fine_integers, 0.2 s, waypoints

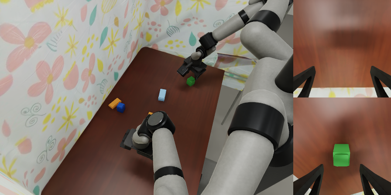R 266 -345 72, 0 0 -100, 91 -43 0, 59. L 302 189 170, -1 1 -100, -100 -2 1, 89. Camera 155 460 930, 25 -53 -81, -91 -43 0
26621,-34462,7170,-26515,-16838,-9,5898,30172,18866,17020,-22463,21948,259,8915

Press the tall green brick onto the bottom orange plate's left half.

26640,-34563,6749,-26545,-16760,0,6034,30172,18866,17020,-22463,21948,259,8915
